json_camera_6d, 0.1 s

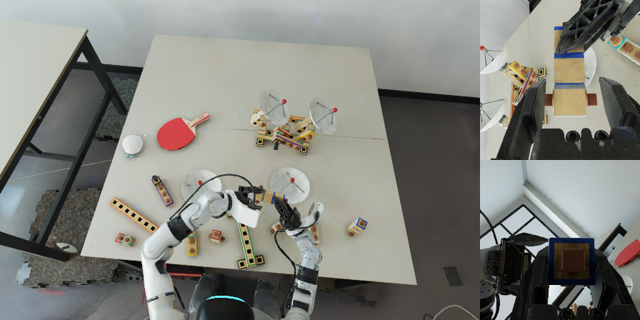R 116 118 870, -54 -84 -8, 21 -22 95, 31. L 65 120 849, 83 1 56, -18 95 25, 50. Camera 1050, 1 -47 -88
{"right": {"position": [0.116, 0.118, 0.870], "rotation": [0.815, -0.500, -0.293, 0.207, -0.221, 0.953], "gripper": 0.031}, "left": {"position": [0.065, 0.120, 0.849], "rotation": [0.532, 0.308, -0.789, -0.180, 0.951, 0.251], "gripper": 0.050}}

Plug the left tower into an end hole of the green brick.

{"right": {"position": [0.116, 0.119, 0.870], "rotation": [0.815, -0.500, -0.293, 0.207, -0.221, 0.953], "gripper": 0.000}, "left": {"position": [0.079, 0.119, 0.858], "rotation": [0.534, 0.314, -0.785, -0.188, 0.949, 0.252], "gripper": 0.051}}
